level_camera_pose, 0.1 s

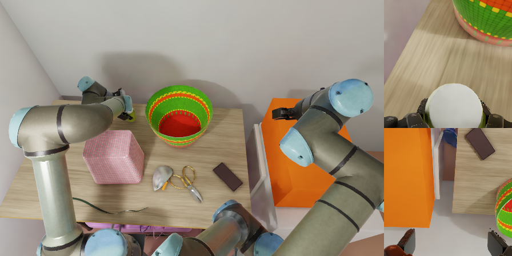R 333 610 465, 4 87 50, -100 3 3, 88. L -326 1053 814, 48 87 12, 24 0 -97, 61. Camera 1124, 2 82 57, 100 -2 0
R583652366504587550400503503088 L419763453548587512524500403061

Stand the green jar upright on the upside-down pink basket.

L418761452549586511523500403020
